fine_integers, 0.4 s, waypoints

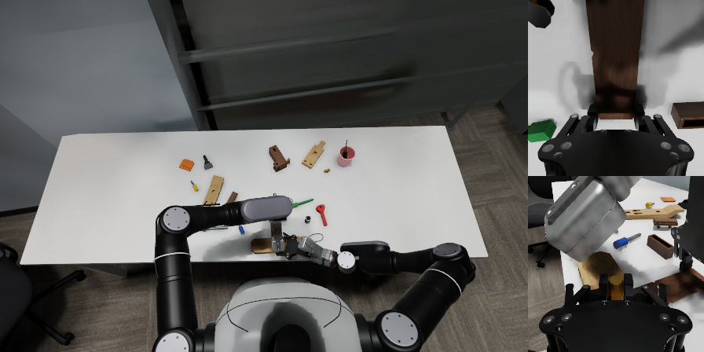R 305 -10 51, 37 89 -25, 92 -38 -1, 16. L 433 -5 19, 25 1 -97, -2 100 0, 37. Camera 59 29 1159, 43 0 -90, -5 -100 -2
30460,-998,5093,-17156,-11357,-13190,1579,43307,-476,1927,-224,28854,56,3734

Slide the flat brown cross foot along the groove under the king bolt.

30467,-1003,5075,-17153,-11345,-13186,0,42385,-403,1828,-206,28898,60,0
